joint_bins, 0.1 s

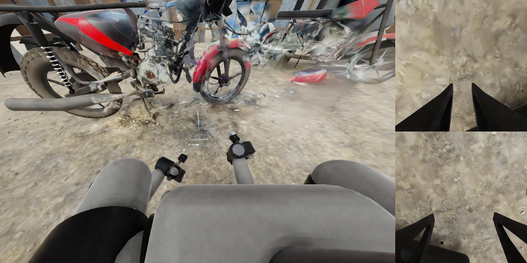R joints 27 1 -20 -133 -111 80 -100, 409 -160 171, 29 10 -95, 33 -94 0, 89. L joints 24 41 -13 -134 16 75 -4, 341 174 82, 23 -12 -97, -46 -89 0, 27. Torso joints 31. Base. Camera 63 60 748, 70 0 -72, 0 -100 0

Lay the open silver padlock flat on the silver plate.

128 128 128 128 128 128 128 252 128 128 128 128 128 128 128 77 128 132 128 128
